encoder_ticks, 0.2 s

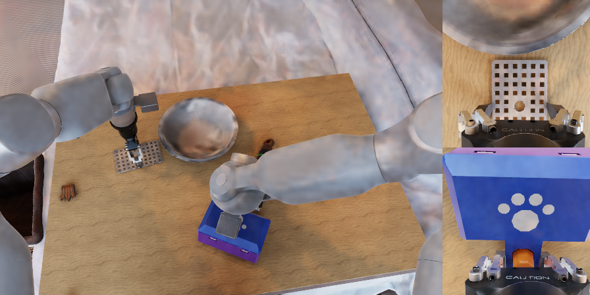R joints -134 -72 80 107 -3 -22 -56, 455 -71 129, 33 -13 -94, 37 93 0, 42. L joints 139 75 -55 -53 -74 23 48, 619 239 82, 1 0 -100, -96 -29 -1, 80. Camera 86 -6 977, 53 0 -85, 0 -100 0
525,1226,2958,3270,2008,1794,1406,42,3634,2898,1426,1443,1202,2304,2597,80

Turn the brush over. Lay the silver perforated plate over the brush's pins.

525,1226,2958,3270,2008,1794,1406,28,3633,2896,1427,1440,1202,2307,2593,66
